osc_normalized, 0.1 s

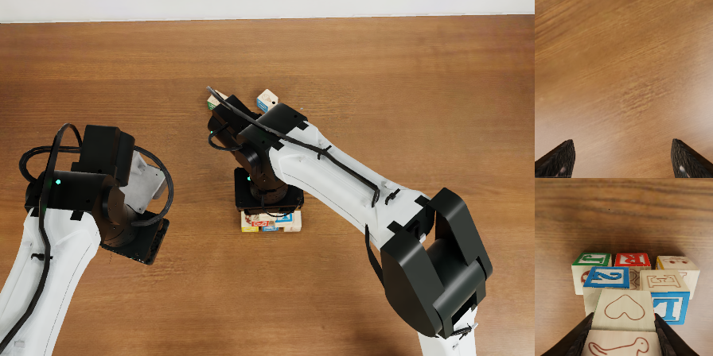R 305 12 87, -1 -1 -100, 3 -100 1, 31. L 244 215 135, 12 -5 -99, -37 -93 0, 66. Camera 18 45 888, 39 -4 -92, -3 -100 3

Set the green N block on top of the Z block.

[0.004, 0.004, 0.078, 0.032, -0.037, 0.000, 0.59, 0.000, 0.000, 0.000, 0.000, 0.000, 0.000, -0.32]
